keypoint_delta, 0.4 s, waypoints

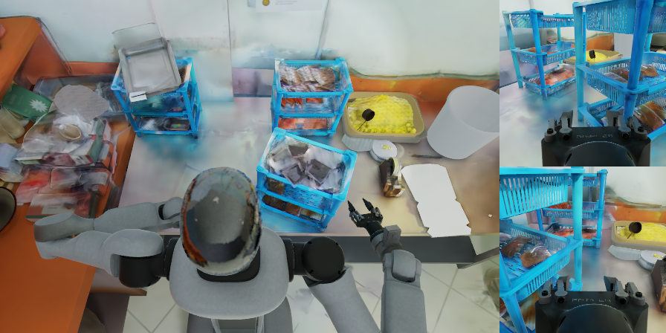R 400 1017 458, -14 41 90, 99 0 16, 55. L -19 1035 554, 75 30 58, 61 0 -79, 55. Camera 1193, 0 86 51, 100 0 0

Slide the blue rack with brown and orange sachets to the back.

R414550390501500502510502498 L498535432505505480508505493
